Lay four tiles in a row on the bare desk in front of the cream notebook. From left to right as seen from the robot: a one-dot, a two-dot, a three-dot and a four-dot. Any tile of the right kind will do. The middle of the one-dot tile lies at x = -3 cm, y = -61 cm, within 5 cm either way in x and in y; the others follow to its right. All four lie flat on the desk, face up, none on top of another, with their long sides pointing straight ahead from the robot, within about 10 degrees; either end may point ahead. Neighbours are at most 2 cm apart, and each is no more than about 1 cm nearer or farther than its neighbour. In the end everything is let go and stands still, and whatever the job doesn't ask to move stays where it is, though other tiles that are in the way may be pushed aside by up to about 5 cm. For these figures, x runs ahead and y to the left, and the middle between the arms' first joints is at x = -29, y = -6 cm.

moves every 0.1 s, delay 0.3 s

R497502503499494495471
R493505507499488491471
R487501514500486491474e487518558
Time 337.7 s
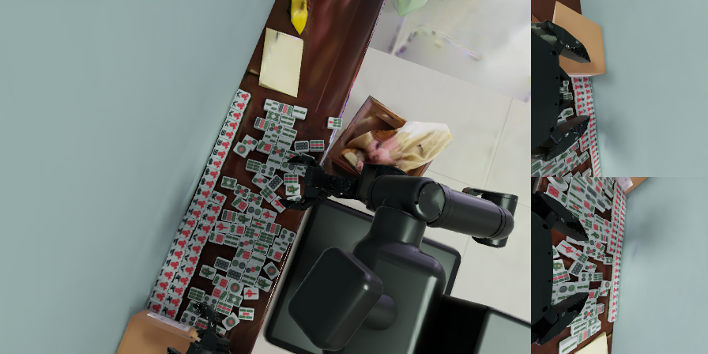C581 R507843300420558518523501597082e633772266 L441808204429557540549500587082e544799140

R487502514500486491485e482517561
R487502516502485490500
R486503514502486490500
R485504516503486491500
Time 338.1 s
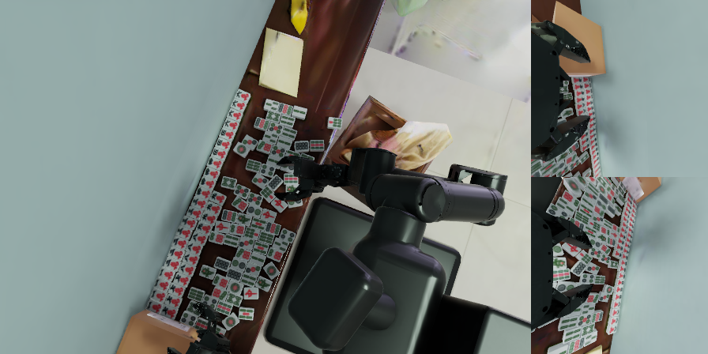C581 R505846302427568503506502600055e629777280 L441808204429557540549500587082e544799140

R485506515502486490500
R485507516502486490500
R485507516503486490500
R486509515504486490500
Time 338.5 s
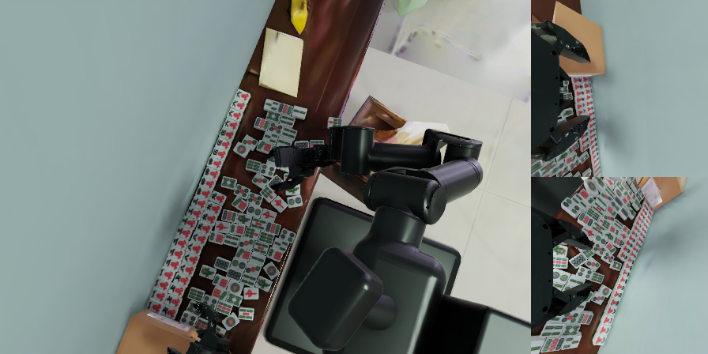C581 R501848307439578490485501599053e618782302 L441808204429557540549500587082e544799140

R485509514504486490500
R486509515505486490500
R486509516505485490500
R487510515506485490500
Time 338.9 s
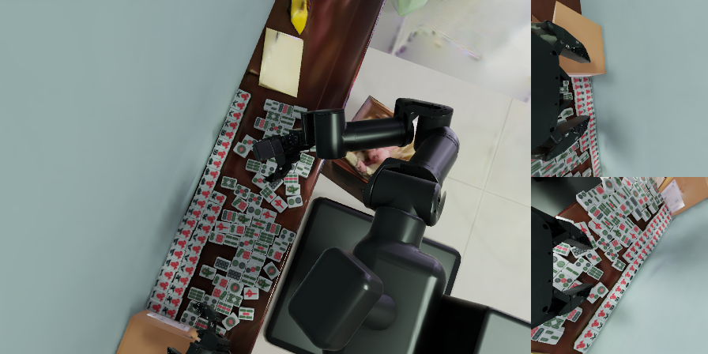C581 R496851312454587483465500594053e602780322 L441808204429557540549500587082e544799140

R487510515506486491500
R487510513506486491500
R487510515507486491500
R488509514508485492500
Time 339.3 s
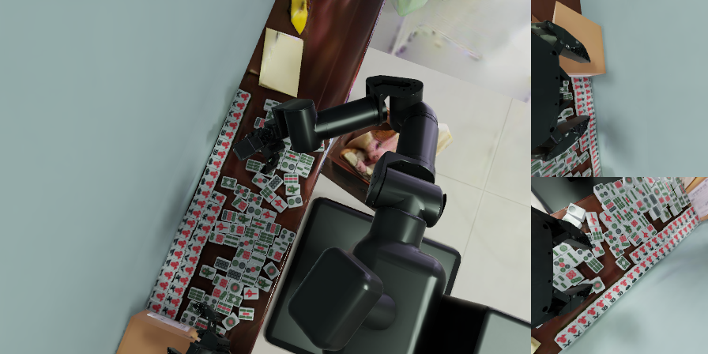C581 R491855318471594481446501584053e584774334 L441808204429557540549500587082e544799140

R489509513508486493500
R493506506504492495500
R494505505504493496500
R493505507505491496500
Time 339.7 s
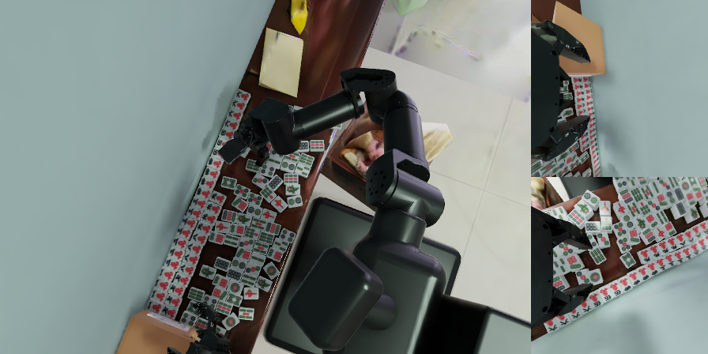C581 R487859324484598486432500573053e571770338 L441808204429557540549500587082e544799140

R494505505505491496500
R496503504503495497500
R496503503503495498500
R495503505504494498500
